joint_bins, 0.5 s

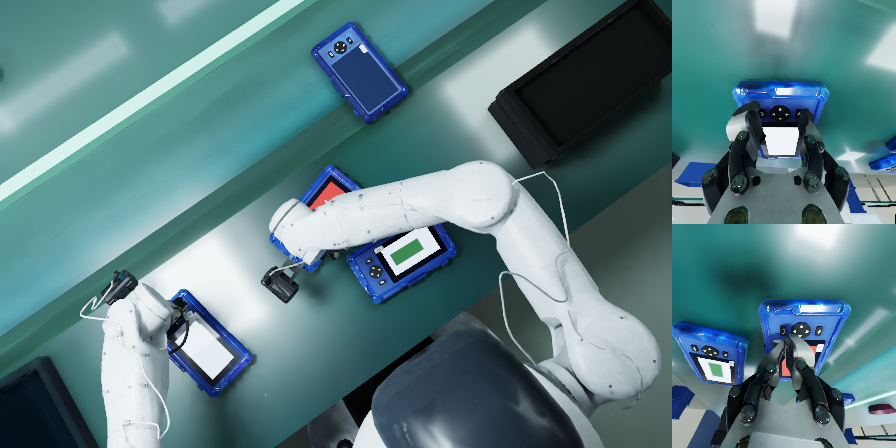R joints -2 -83 -22 -69 -21 -36 62, 416 -9 54, -1 0 -100, 96 27 -1, 0. L joints 23 -47 -10 -70 1 36 -66, 454 310 39, 0 1 -100, 21 -98 -1, 48. Camera 262 29 1445, 11 -8 -99, -57 -82 0

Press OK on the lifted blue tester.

123 125 126 132 124 130 125 0 128 128 128 128 128 128 128 98
